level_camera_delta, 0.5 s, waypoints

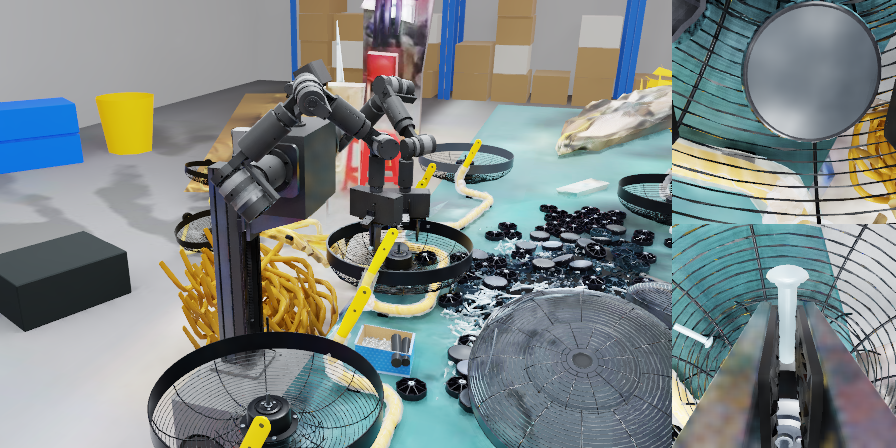R 113 685 1713, 0 100 0, -76 0 65, 5. L 219 745 1927, 1 100 9, -100 1 4, 79. Base. Head 0 60. Camera 849, 0 34 94, 100 0 0

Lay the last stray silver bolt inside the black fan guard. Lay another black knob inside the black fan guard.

R500499500499500498495 L518479497498494499494 B500500500 E500499
